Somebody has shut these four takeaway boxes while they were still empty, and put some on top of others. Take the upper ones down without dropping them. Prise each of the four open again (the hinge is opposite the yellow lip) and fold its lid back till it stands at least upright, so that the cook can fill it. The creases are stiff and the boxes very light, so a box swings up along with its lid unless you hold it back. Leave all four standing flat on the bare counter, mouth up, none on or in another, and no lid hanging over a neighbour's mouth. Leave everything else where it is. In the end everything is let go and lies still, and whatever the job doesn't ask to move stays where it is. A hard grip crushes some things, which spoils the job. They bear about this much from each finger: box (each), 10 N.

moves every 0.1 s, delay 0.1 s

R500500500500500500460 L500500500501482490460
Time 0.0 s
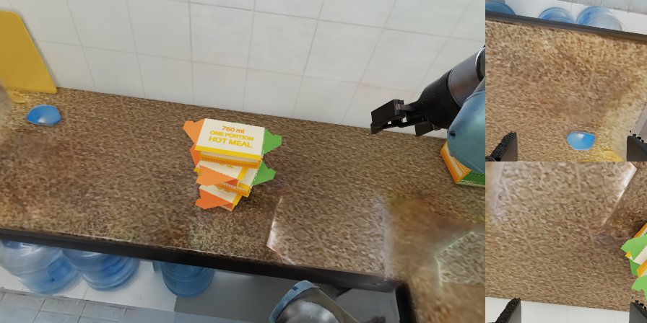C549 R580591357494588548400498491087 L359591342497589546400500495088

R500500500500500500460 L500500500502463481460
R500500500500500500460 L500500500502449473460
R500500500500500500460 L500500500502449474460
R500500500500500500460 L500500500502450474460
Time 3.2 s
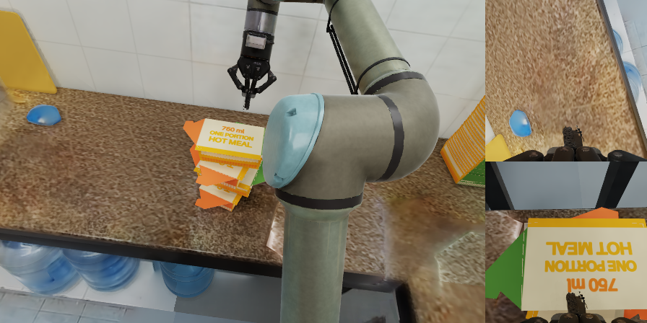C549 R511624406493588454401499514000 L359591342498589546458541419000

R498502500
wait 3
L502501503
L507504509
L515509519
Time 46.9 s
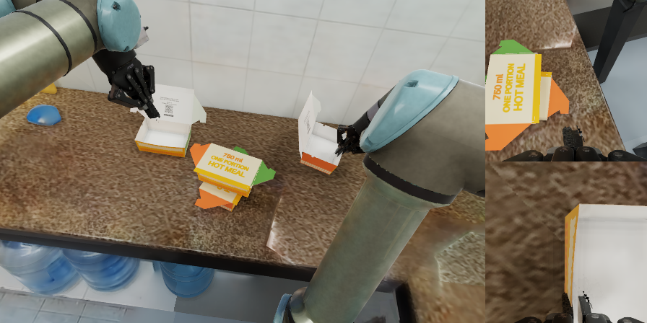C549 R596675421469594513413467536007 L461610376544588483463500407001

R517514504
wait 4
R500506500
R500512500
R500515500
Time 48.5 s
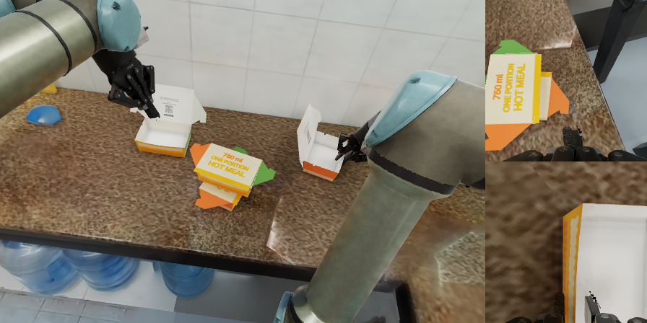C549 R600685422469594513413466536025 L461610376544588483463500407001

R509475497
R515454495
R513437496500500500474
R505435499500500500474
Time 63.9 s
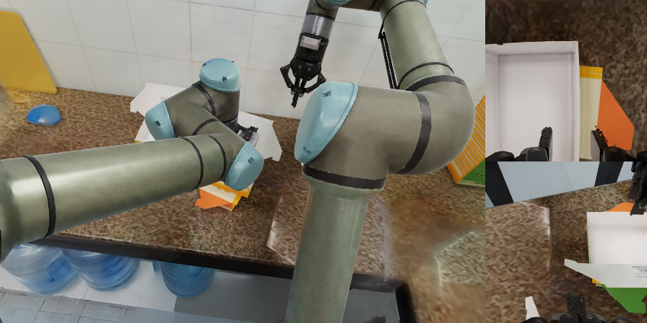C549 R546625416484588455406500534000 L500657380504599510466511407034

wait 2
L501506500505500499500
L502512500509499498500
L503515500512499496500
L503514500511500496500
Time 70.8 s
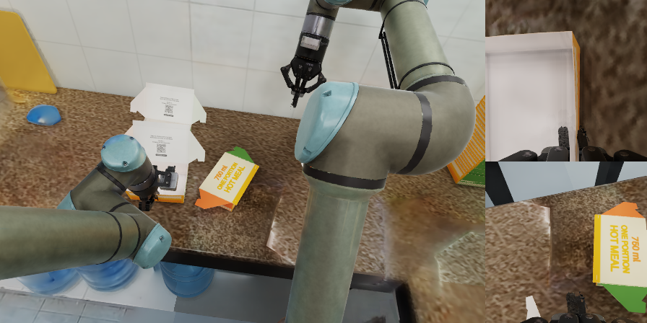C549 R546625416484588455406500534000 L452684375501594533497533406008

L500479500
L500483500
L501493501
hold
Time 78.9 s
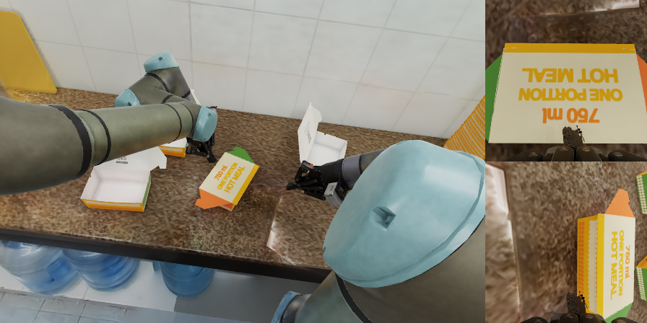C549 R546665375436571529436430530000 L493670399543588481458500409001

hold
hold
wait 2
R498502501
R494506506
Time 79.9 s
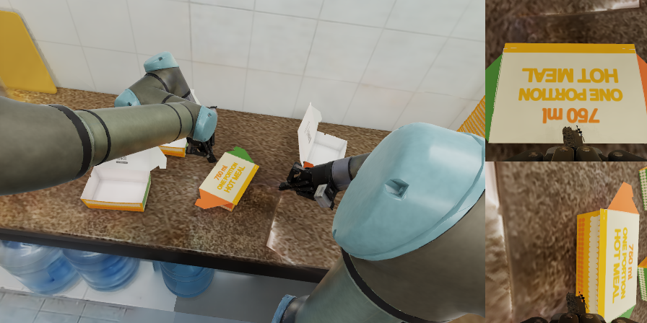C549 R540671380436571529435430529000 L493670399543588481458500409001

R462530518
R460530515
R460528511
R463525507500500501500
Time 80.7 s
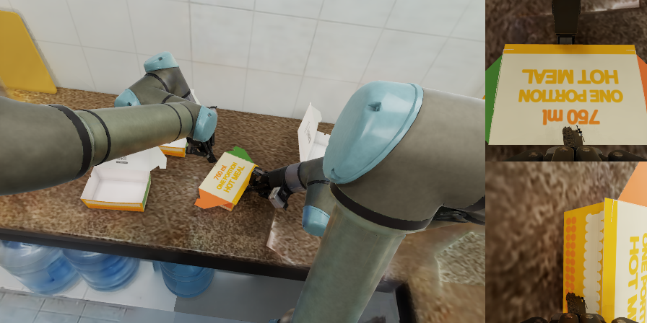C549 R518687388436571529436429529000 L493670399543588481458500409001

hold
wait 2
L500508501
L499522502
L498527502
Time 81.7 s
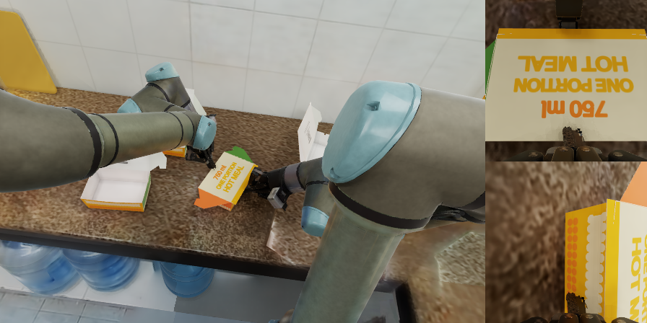C549 R518687388436571529436429529000 L492678399543588481458500409001

hold
L500500500
L500501500
L500502500
L500502500
L500502500
hold
hold
hold
hold
hold
L500501500
hold
hold
hold
hold
hold
L500501500
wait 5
R502496499
R504492498
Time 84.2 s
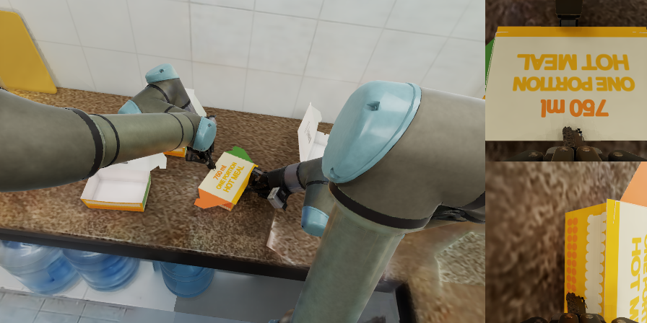C549 R518687387436571529436429529000 L492679399543588481458500409001

R504477499
R502465499
R495459503
R490463505
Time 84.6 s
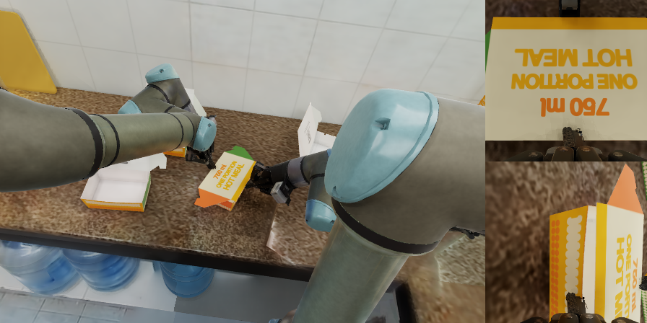C549 R519677387436571529435429529000 L492679399543588481458500409001

R481463508
R478460509
R484473507
R494488503
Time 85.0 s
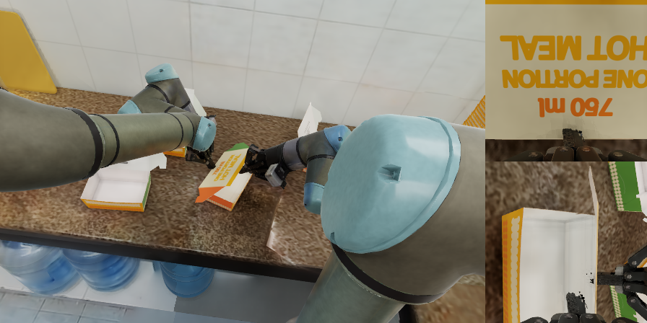C549 R512664391436571529436429529000 L492679400543588481458501409001

hold
hold
R503503499 L497496501
R506507497 L494490502
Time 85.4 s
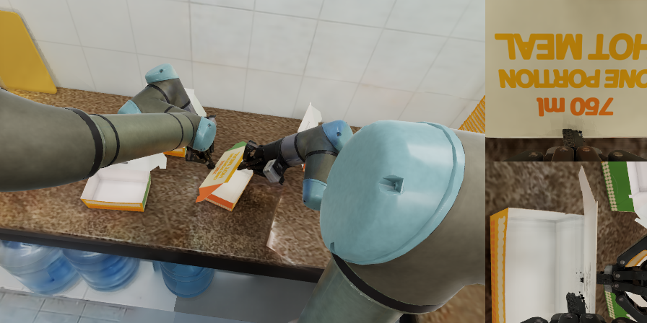C549 R512664391436571529435429529000 L492679399543588480458500409001

R508510496 L492485504
R508510496 L492482506
R508510496 L492483506
R507509496 L492485505
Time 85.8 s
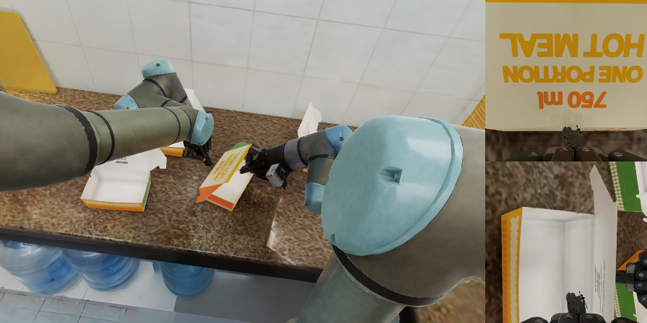C549 R515667389436571529435429529000 L489674400543588480458500409001

R504511498 L490486505
R501514500 L489488506
R499517500 L487487508
R498514500 L489489507
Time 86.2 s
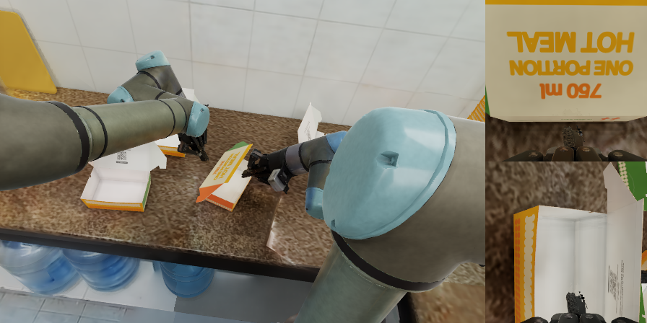C549 R516672389436571529435429529000 L485671402543588480458500409001

R495512500 L489489506
R492512502 L488489506
R490514503 L487488507
R490513504 L487488507
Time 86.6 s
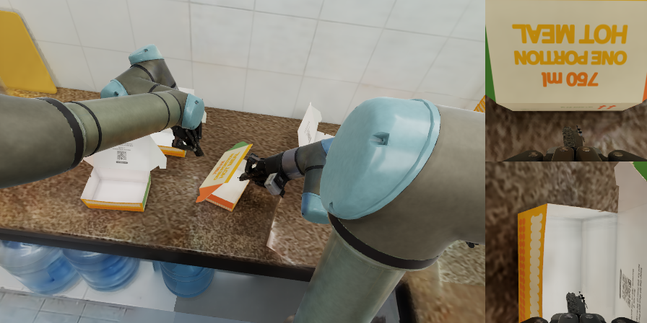C549 R514676390436571529436429529000 L481668404543588480458500409001

R492505503 L488488507
R493498503 L487488507
R494494503500501500516 L488488507
R493494503500501500516 L488489507
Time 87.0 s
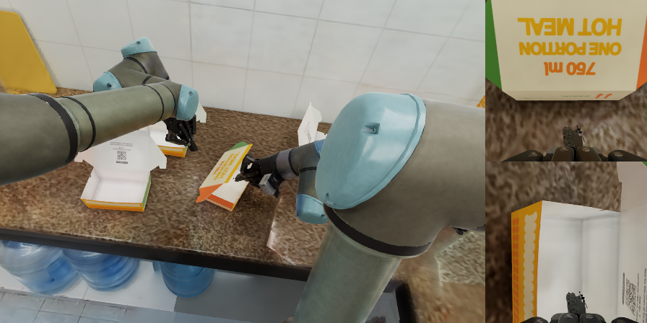C549 R511677391436571529436429530000 L477665406543588480458500409001

R493496503499500498532 L488488507
R494497502498500495520 L487488507
R495502502496500489524 L487489506
R495505502494500485512 L488489506
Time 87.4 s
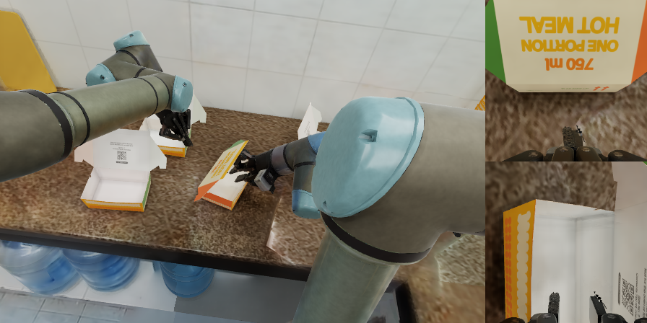C549 R509677392440575528432434532032 L473662408543588480458500409001

R494507503492500482515 L488489506
R495507502492500482508 L488488507
R495508501493500482515 L487488507
R496510501493500482508 L487488507
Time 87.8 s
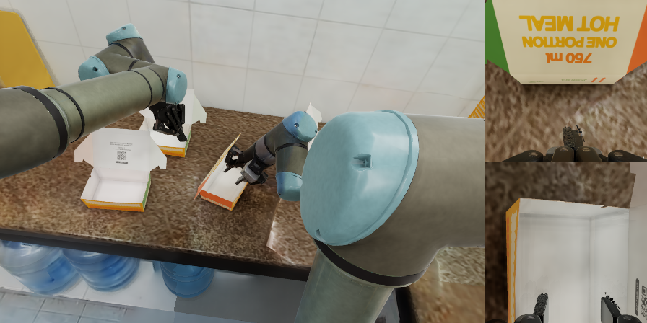C549 R507679393459589519419455537047 L469659410543588480458500409001

R496512501492500482516 L487489506
R497512501492500482509 L488490506
R497512501492500482518 L488491506
R498513501492500482511 L487490507
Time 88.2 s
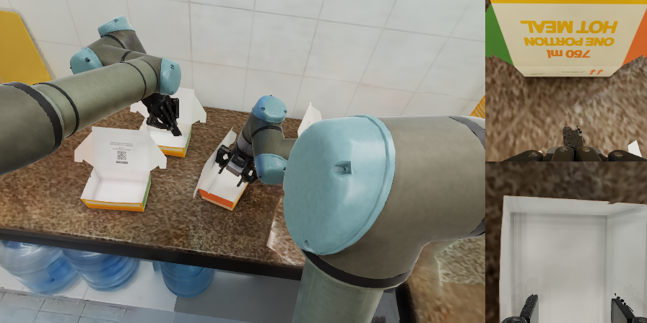C549 R506683393480598509411478541063 L464656412543588480458500409001

R500513500492500482510 L487490507
R501513499493500483500 L487491506
R502509498495500488500 L488491506500499500540
R502506498497500492500 L487491506500499500540
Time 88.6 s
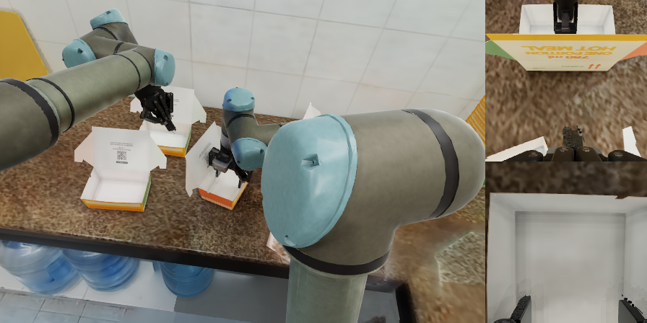C549 R506688393501600500409501542073 L460653414543588480458500409002

R501499499498500497472 L488490507500499500540
R500495500499500499472 L487491506501500500540
R500472500500500500472 L492480504501500500540
R500450500500500500486 L496470502500500500540
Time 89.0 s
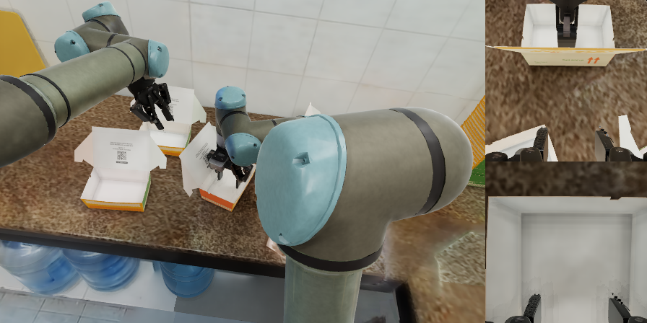C549 R506686393504600498409504541045 L456650415543588480459500409054

R500434501 L499460502500500500533
R500435500 L499460502501500500520
R500435500500500500540 L499459501501500500507
R500435500500500500540 L499459501
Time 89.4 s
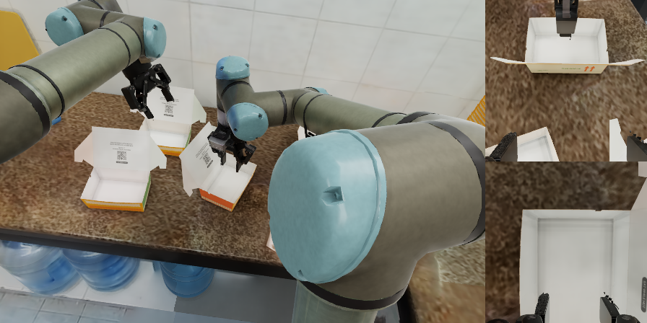C549 R506662393504600498409504541045 L456637416543588480458499409088

R500458500500500500540 L500473501
R500482500501500500531 L500487501
R500500499500500500519 L499497500
R500500499500500500506 L499497500
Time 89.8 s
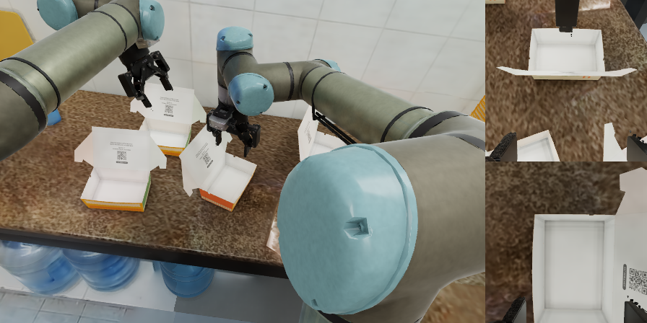C549 R506652393504600498409504541087 L456631416543588480458499409088

L499497500
L500498500
hold
hold
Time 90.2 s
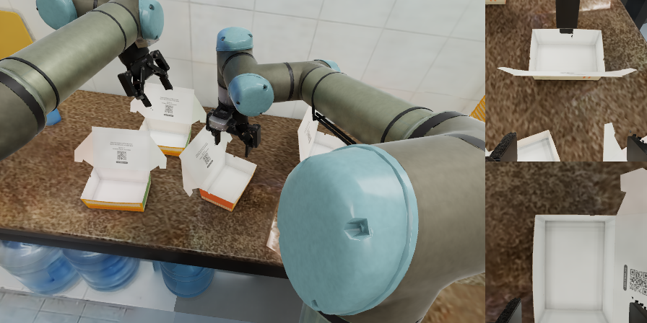C549 R506652393504600498409504541087 L456630416543588480459500409088

hold
hold
hold
hold
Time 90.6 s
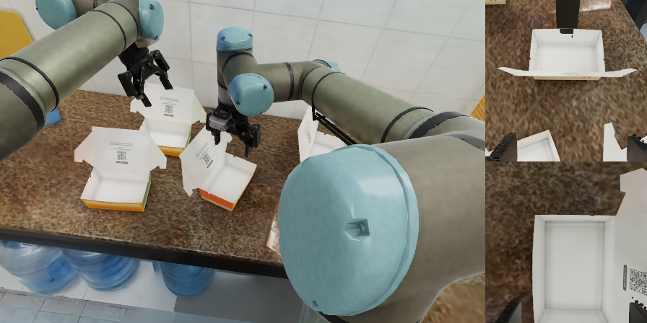C549 R506652393504600498409504541087 L456630416543588480459500409088

hold
hold
hold
hold
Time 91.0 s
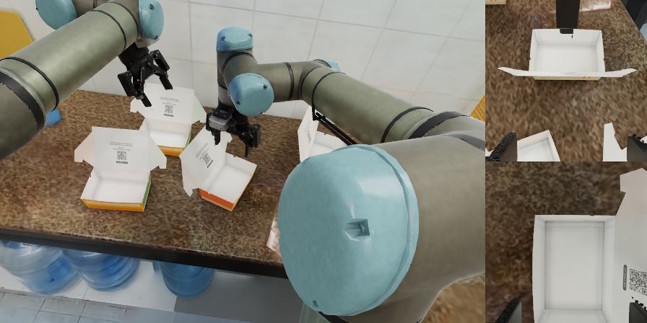C549 R506652393504600498409504541087 L456630416543588480459500409088

hold
hold
hold
hold
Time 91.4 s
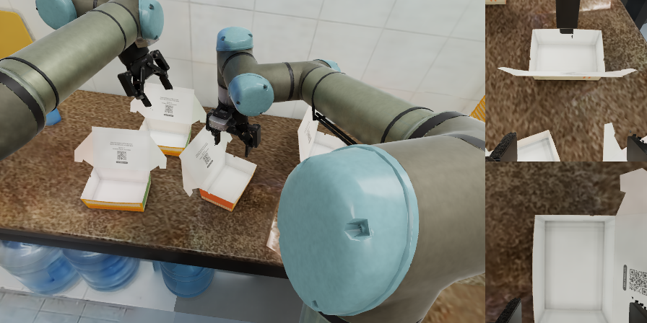C549 R506652393504600498409504541087 L456630416543588480459500409088

done
